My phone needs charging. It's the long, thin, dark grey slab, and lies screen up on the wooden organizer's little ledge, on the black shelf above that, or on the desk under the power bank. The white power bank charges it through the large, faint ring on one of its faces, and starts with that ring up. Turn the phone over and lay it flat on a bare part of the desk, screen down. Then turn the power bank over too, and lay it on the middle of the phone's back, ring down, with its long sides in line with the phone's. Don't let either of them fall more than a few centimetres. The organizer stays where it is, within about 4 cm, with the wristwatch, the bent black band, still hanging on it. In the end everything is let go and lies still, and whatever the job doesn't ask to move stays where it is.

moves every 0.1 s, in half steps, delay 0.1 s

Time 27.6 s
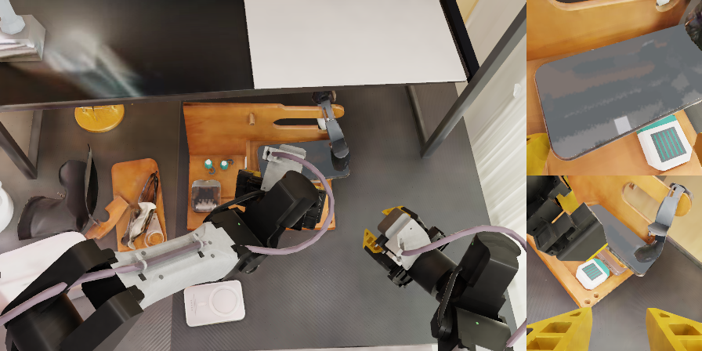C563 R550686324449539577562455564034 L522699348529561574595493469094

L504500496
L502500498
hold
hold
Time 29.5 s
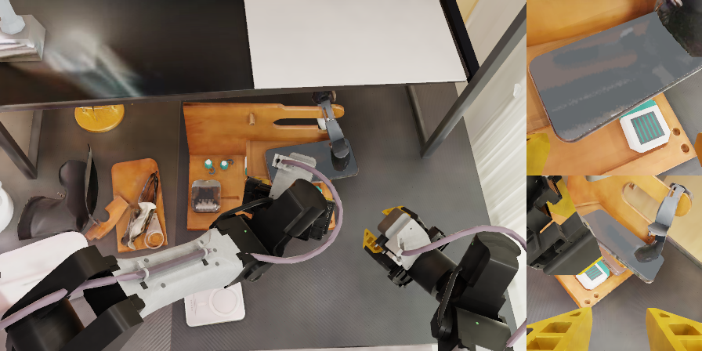C563 R550686324449539577562455564034 L524698343532563571593493464094

R494504501502500496500 L440436459504494496500
R486508502505502491500 L438442459506494497500
R477510504508500485500 L431454454508496499500
R477510506510502483500 L429460452508496499500
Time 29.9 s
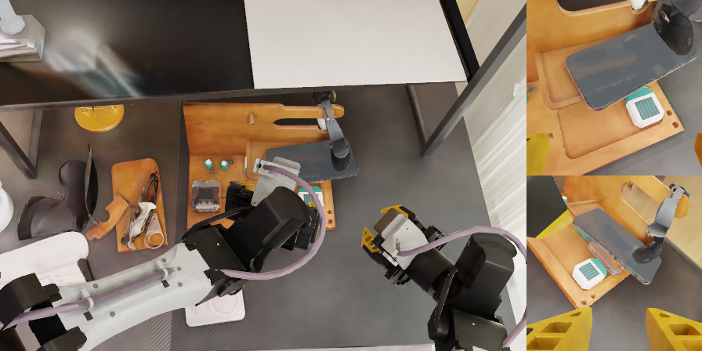C563 R549687325450538578560451563034 L517688335535561571592491463094

R475512509515506477500 L427458454517500496500
R471516511517508474500 L425462453525506495500
R479516510513510475500 L432474460524506499500
R482518514515514474500 L430478458526510501500
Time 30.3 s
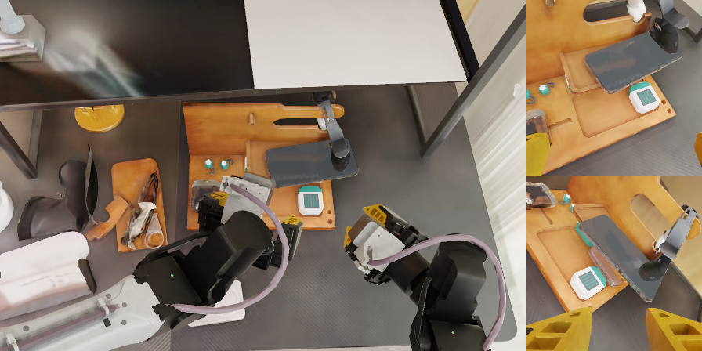C563 R543689326452536580552438559034 L508681327541552575590489459094

R480516516520514468500 L428480456528512499500
R484516514515514472500 L436486461524512501500
R488520515515516470500 L438484459526514499500
R486520517518516466500 L437486455528516497500
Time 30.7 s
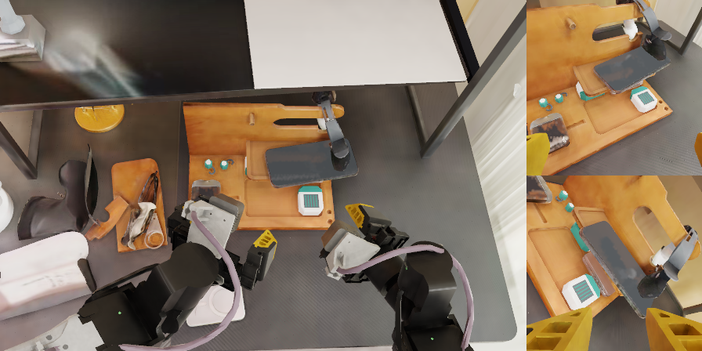C563 R537690328458532585544425550034 L500675320549538578586491450094

R489520513513514469500 L440494461524514501500
R490522513516516468500 L438490463526514499500
R484520516520514466500 L436490461528514497500
R487518513515512470500 L442496463524512499500
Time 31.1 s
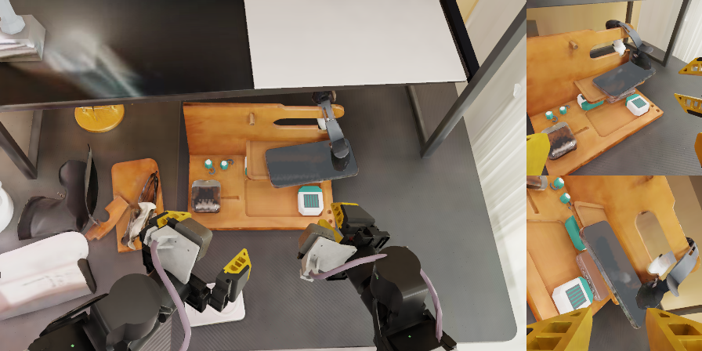C563 R532693331464529589533415541034 L491671312559523578581494441094

R487526513516514464500 L444490462527514497500
R480520516523514460500 L442494457527516497500
R487522511514512467500 L457500467520512500500
R488532515514514463500 L474506477514510502500
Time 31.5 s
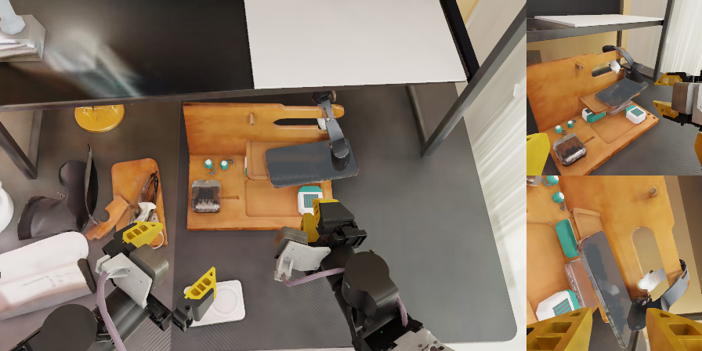C563 R527696334470523592520407530034 L482666305565506575576499434094

R484522520520512466500 L481518486508508505500
R482532518514510467500 L479522490506504505500
R486526519512510469500 L487520494
R481508522515508477500 L492524499
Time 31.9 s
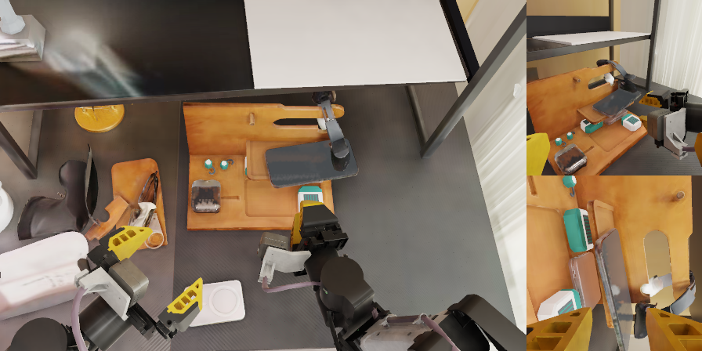C563 R525702336476520595506403522034 L479663302570500572572502430094

R479504522514506481500 L492528503497498506500
R482502520512504483500 L489526505497496506500
R482502518512504485500 L489526507498494504500
R484498514509504489500 L487524507498494504500
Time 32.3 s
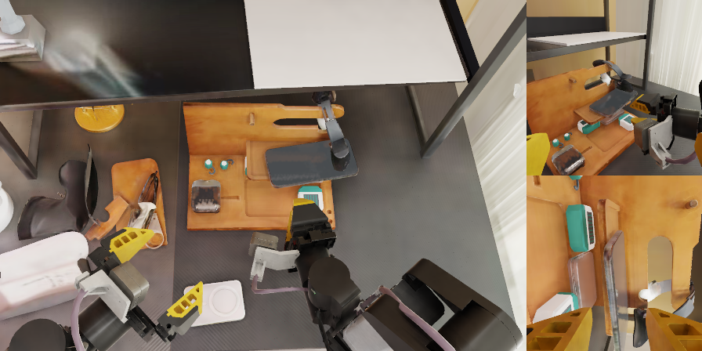C563 R524705339479516596497401516034 L479664302571501571570503429094

R482500514509502491500 L489518507498494502500
R482498514509502491500 L491506505
R480500514509502491500 L496504504
R485498510507502495500 L496502504
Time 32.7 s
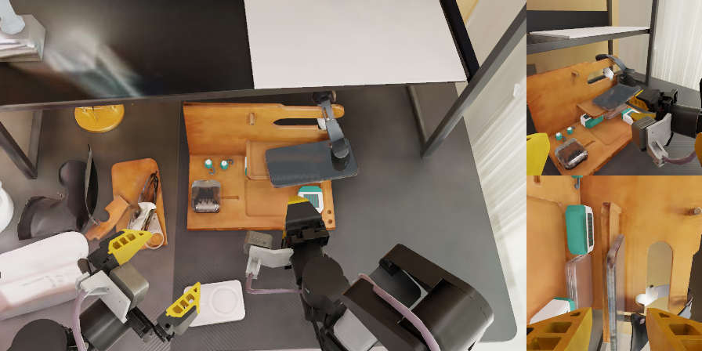C563 R522706341481514597492401512034 L478666302570502571571503430094

R489494507
R491492505
R489490505
R489490505
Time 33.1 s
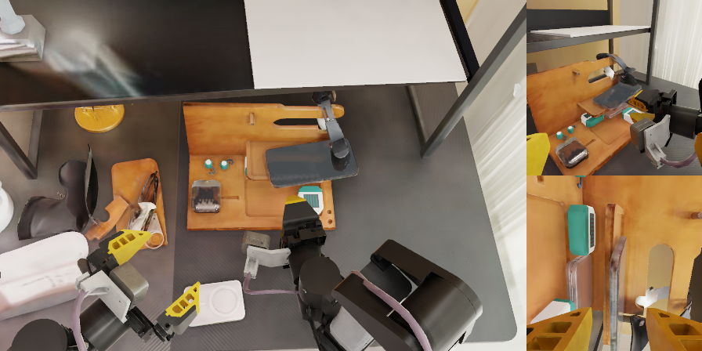C563 R522707341481513597489401511034 L478667302570502572572503430094

R491494505
R498498504
hold
hold
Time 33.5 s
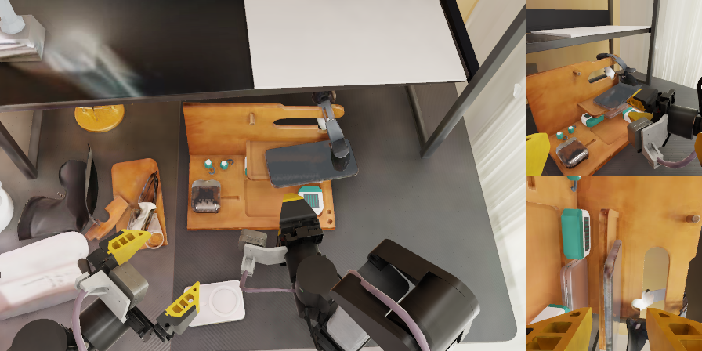C563 R521706342482512598490401510034 L478667302570502572572503430094

hold
R495500511
R491504523
R490506533
R492512533
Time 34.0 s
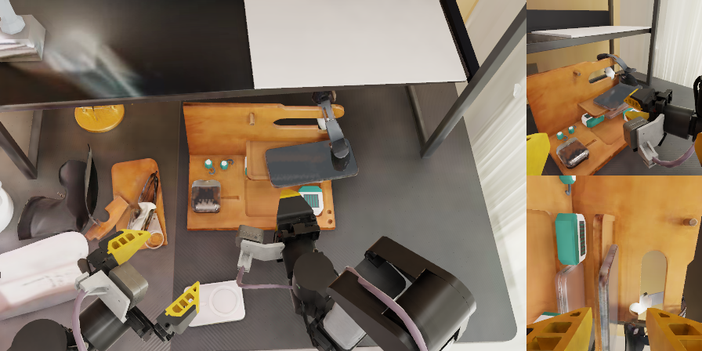C563 R519705344482510598491401509034 L478667302569502572572503431094

R496512532
R495514526
R496510516
R496512514
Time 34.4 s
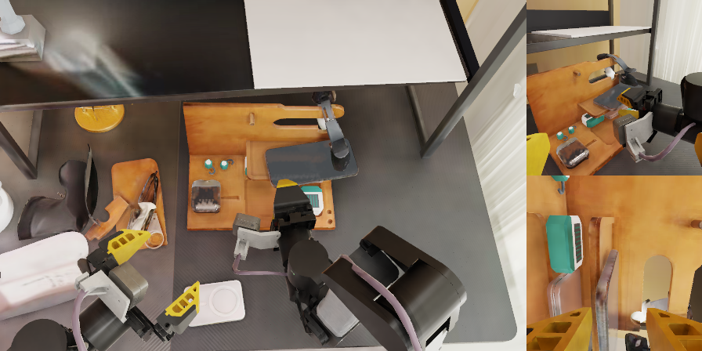C563 R518706349483510598491401509034 L478667302569502572572503431094

R498514514
R498516518
R498514516
R499512512
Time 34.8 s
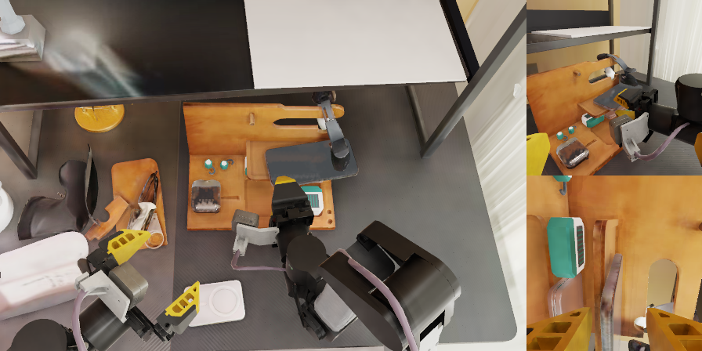C563 R518707351483510598491401509034 L478667302569502572572503431094

R499512508
R499510506
R500506504
R502502504
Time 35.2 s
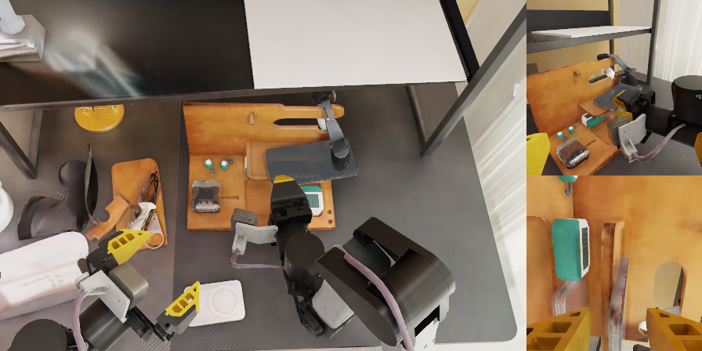C563 R518709352483511598490401510034 L478667302569502572572503431094

R502502504
R502502504
hold
hold
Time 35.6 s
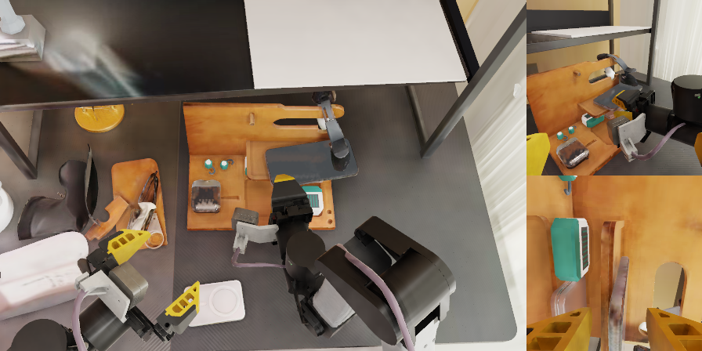C563 R518709352482511598490401510034 L478667302569502572572503431094

hold
hold
hold
hold
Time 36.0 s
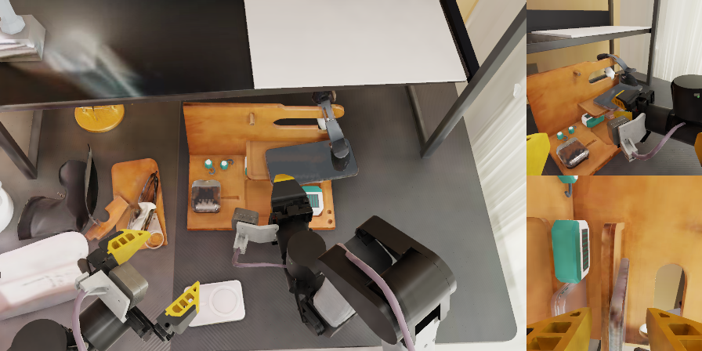C563 R518709352481512598490401510034 L478667302569502572572503431094

R500500500500502500466
R500500500500502500466
R500500500500502500490
R500506498498500498492
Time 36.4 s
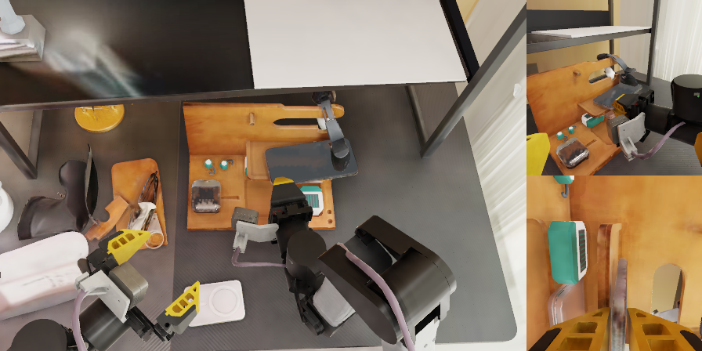C563 R517708353481511598491401509009 L478667302569502572572503431094

R500504498498500498492
R500504498498500498492
R500504498
R500504498
R500504498
R500504498
R502504498
R502504498
hold
R500500498
R500498498
R496492496502502502492
R491490491504502502492
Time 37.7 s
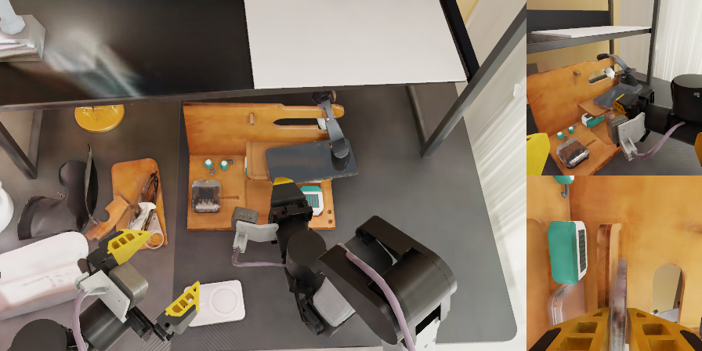C563 R517708353481511598491401509009 L478667302569502572572503431094

R480490478504504502492
R468490466
R459492453504502502492
R454494447
